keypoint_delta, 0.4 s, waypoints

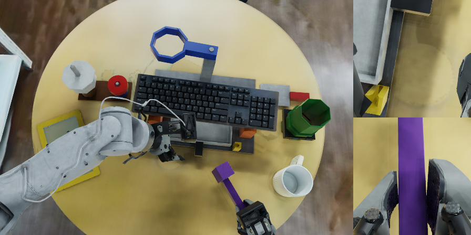R 188 859 13, -37 58 73, 89 0 46, 22. L 7 810 184, 60 80 6, 8 1 -100, 70. Camera 918, 0 95 31, 100 0 0

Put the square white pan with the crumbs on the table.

R537499500539500522503499498 L545505513488504480506505489
